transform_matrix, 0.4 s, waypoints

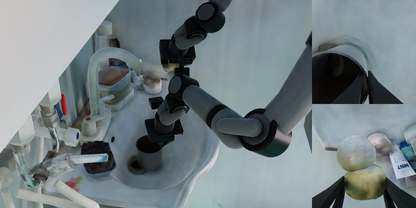R 438 -174 264, 24 -50 -83, 94 32 7, 48. L 445 -8 77, 11 -29 -95, -92 -40 1, 6. Camera 312 909 830, 14 -82 -55, -99 -16 0
right matrix: -0.234 0.943 0.236 0.438 0.803 0.324 -0.500 -0.174 -0.548 0.073 -0.833 0.264; gripper: 0.048
left matrix: 0.384 -0.916 0.114 0.445 -0.870 -0.401 -0.286 -0.008 0.308 0.011 -0.951 0.077; gripper: 0.006

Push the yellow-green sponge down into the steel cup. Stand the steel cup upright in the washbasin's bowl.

right gripper: 0.038
left gripper: 0.076
